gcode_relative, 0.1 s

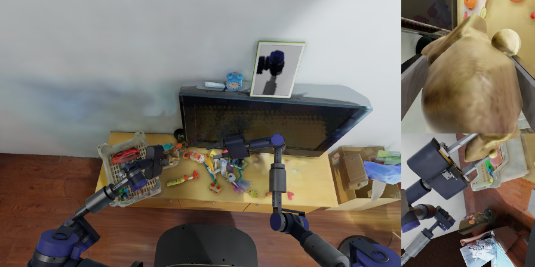R 522 -7 359, -8 93 -36, -10 -37 -92, 90. L 533 228 235, 48 -36 -80, -85 6 -53, 57. Camera 56 34 1436, 47 2 -88, 4 -100 0

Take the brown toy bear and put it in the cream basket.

T2 G91 G1 X5.7 Y22.4 Z-5.7 A2.7 B-1.4 C4.6 S51.3
